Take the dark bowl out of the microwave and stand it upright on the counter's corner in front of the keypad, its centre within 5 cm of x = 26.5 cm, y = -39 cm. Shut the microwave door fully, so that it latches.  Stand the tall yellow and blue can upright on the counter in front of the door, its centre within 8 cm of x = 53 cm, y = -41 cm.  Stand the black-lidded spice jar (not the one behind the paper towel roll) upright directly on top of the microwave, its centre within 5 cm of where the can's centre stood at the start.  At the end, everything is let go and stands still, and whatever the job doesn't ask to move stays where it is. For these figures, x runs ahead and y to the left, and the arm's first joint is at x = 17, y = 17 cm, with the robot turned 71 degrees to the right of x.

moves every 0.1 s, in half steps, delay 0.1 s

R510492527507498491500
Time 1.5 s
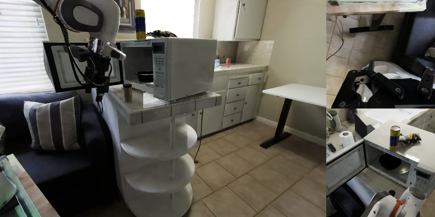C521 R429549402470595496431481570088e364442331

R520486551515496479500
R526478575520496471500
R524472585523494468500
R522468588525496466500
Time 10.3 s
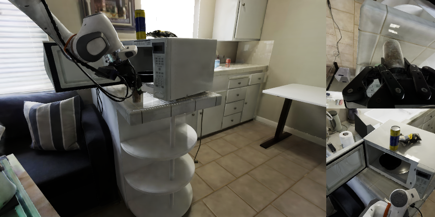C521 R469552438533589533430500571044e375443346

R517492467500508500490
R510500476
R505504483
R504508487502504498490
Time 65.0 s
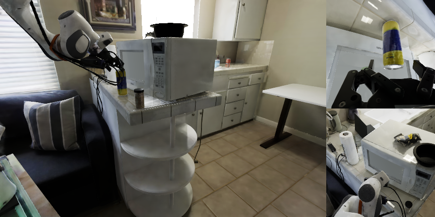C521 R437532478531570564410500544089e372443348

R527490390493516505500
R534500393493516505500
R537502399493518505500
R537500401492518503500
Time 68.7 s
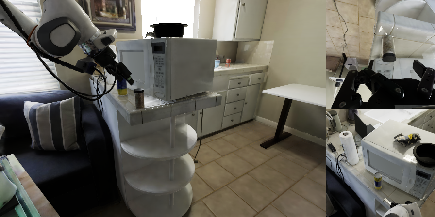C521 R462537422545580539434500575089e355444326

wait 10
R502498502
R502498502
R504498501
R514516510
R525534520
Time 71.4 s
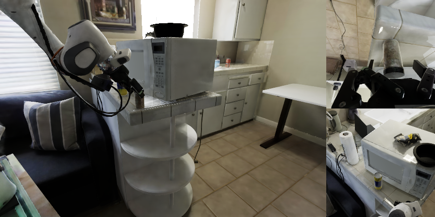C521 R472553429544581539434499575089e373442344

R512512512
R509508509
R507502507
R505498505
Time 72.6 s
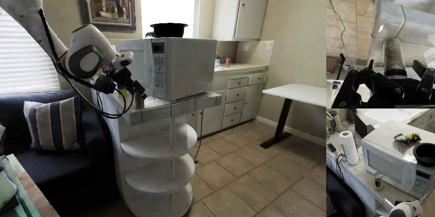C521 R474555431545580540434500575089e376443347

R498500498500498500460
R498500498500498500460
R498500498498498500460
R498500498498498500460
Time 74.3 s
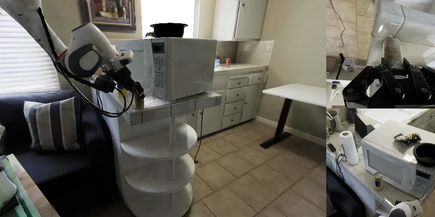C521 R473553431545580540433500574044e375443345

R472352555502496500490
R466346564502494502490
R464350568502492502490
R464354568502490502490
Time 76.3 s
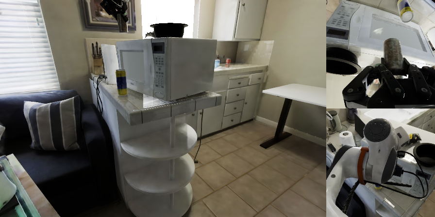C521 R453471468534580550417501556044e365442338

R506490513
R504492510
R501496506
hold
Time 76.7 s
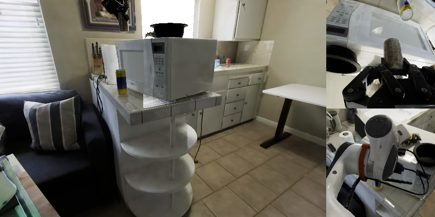C521 R454470470534580550417501556044e366442340

hold
hold
hold
R499502496
hold
R499502496
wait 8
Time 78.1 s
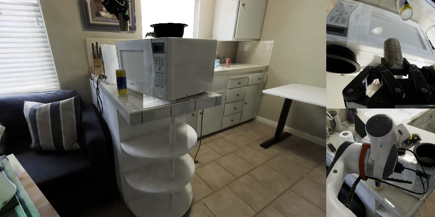C521 R454470471533580550417500556044e367442340

hold
hold
hold
hold
hold
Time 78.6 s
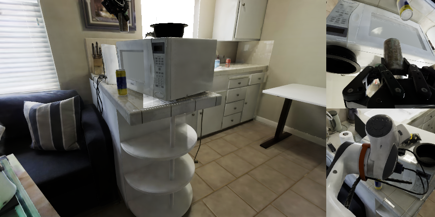C521 R454470470533580550417500556044e366442340

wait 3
R514500526
R527500553502498500490
R540500577
R552498597
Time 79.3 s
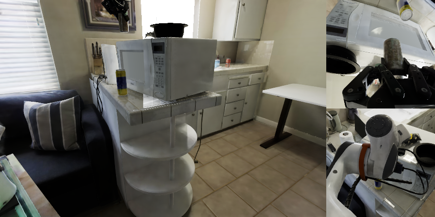C521 R454470471533580550417500555044e367442341

R560496608502498500490
R562496614
R562494614
R560494612500498498490
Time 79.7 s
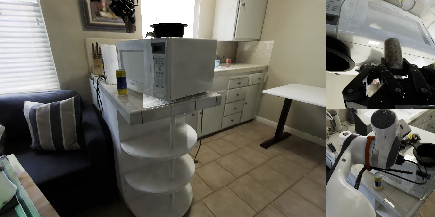C521 R460471483532580551416499555044e374443351

R548494586
R544500576
R541504566
R540506561
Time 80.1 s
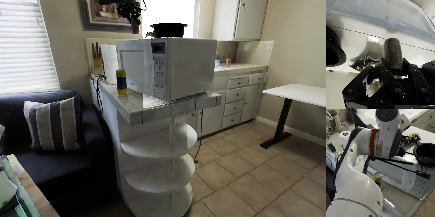C521 R465471494532579552415499553044e381446361

R532504548
R528512538
R523518529
R520520523
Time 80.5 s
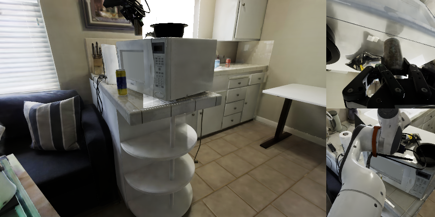C521 R468473500531579552415499553044e385449366

R519520519
R519518519
R519516519
R520516521
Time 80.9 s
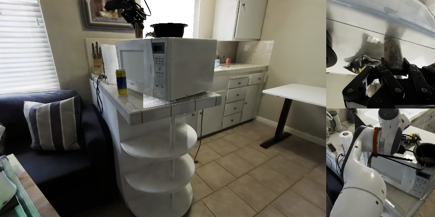C521 R468476501531580551415499553044e386450368

R520514521
R519510519
R517504520
R517504518
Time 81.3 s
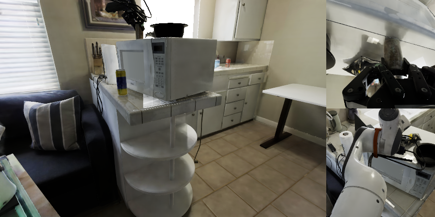C521 R469478501531581551415499553044e386450369

R517504518
R517504518
R517504518
R515504516
R510504513
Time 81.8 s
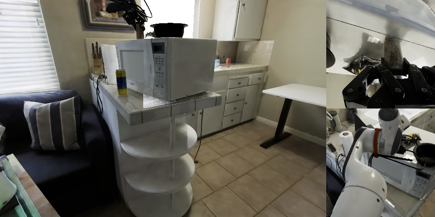C521 R470478502532580551415501553044e387450369

R507504507
R504504501
R502504498
R499504496
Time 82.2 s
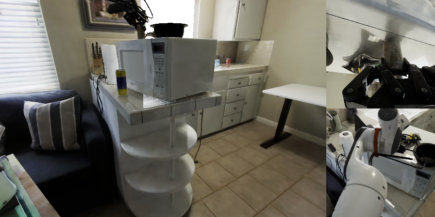C521 R471478504533580551416501554044e388451371

R499504494
R499504494
R499502494500498502523
R499502494498498502523
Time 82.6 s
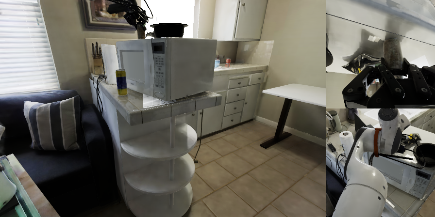C521 R471478504533580551416500554044e388451371

R499502494498498502523
R495500495500498502515
R483476482500498500505
R475456470
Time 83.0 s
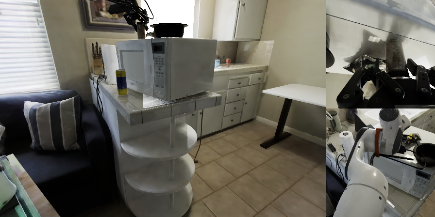C521 R472479504533580551416500554067e388451370

R467434455500500502500
R460424441
R466428428506510509500
R473438419510520515500
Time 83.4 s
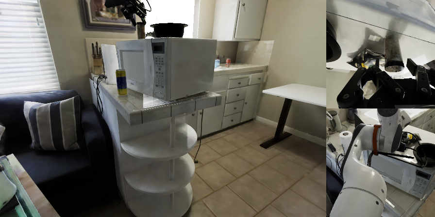C521 R469470500533579551416500555066e386449367

R487464417513530520500
R493484416516536524500
R500498421518540525500
R502504425520544525500
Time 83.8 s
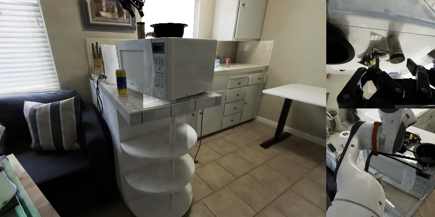C521 R469463490534578552425489565066e382446360

R505504428522544525500
R508504432524544525500
R508502432524544525500
R509502432524546525500
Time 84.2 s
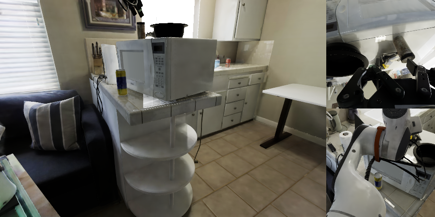C521 R471464481536578551443475578066e378444354

R508500434524546523500
R508500434526546522500
R508500434526546522500
R510500434524546523500
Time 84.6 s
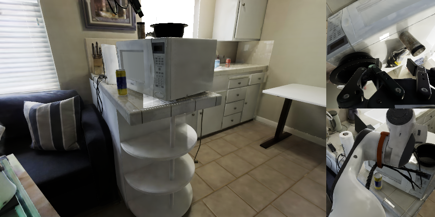C521 R473464473539577550466461586066e375443350

R510500434524546523500
R510500434524546523500
R512500433526546522500
R512500433525546520500
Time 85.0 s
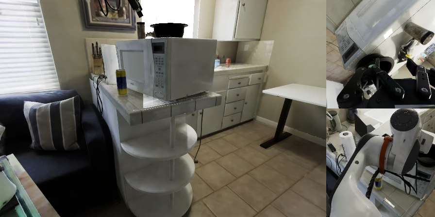C521 R476464465541577549492450586066e372442345

R512502435525546520500
R510502436524546523500
R510502436524546523500
R510500436524546523500
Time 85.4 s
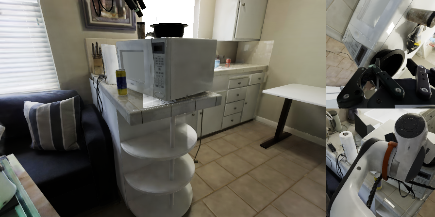C521 R478465457544577547517441579066e369442342

R504500451519532515500
R501500453517530516500
R501502457517530516500
R501502457517530516500
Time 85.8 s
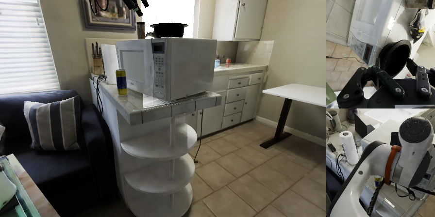C521 R481465450546576545535438570066e367442340

R499502466514522510500
R497500468512518510500
R496500472511516508500
R498500472512518510500
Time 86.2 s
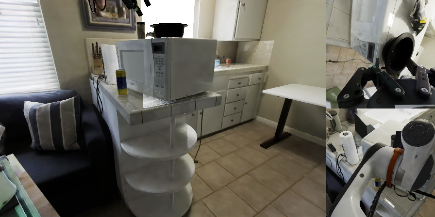C521 R482465446547576544545436562066e366442339

R497500470512518510500
R497500470512518510500
R496500472510516511500
R493500479507510507500
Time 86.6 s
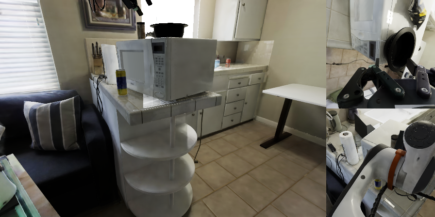C521 R483465444548576543552436556066e365442338

R489502483505506505500
R488502488505504505500
R488502488505504505500
R488500488505504505500
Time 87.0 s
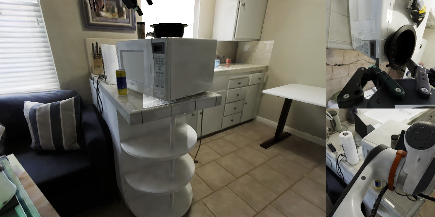C521 R483465443548576543554436554066e365442338

R488500488505502503500
R490500489
R493500491
R497500494
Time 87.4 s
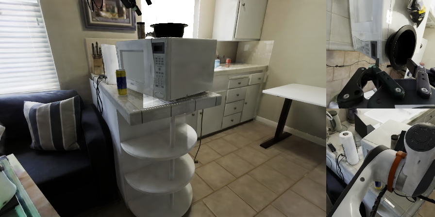C521 R482465442548576544556435552066e364442337

hold
hold
R503500504
R503500504
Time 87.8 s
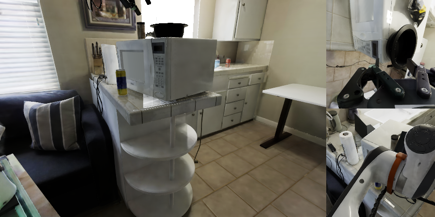C521 R482465441547576544556435552066e363442336

R503500504
R503500504
R503500506
R501500506
R501500506
R503500504
R503500504
R505500503
R505500503
R503498504
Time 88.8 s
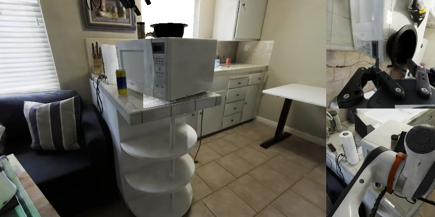C521 R481465441547576544556436552066e363442336

R502496502
R502496502
R502496502
R502496502
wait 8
